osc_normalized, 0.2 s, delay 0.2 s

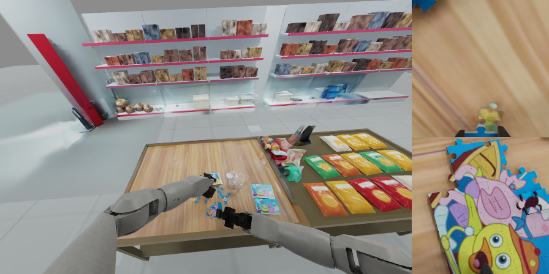R 447 -17 16, 40 55 -74, 91 -31 26, 0. L 572 65 27, 0 0 -100, -54 -84 0, 19. Base. Camera 154 60 926, 77 -1 -64, -4 -100 -4

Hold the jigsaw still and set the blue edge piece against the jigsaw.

[0.000, 0.000, 0.000, 0.000, 0.000, 0.000, 1.00, -0.119, -0.045, -0.057, -0.004, 0.026, 0.113, 0.85, 0.000, 0.000, 0.000]
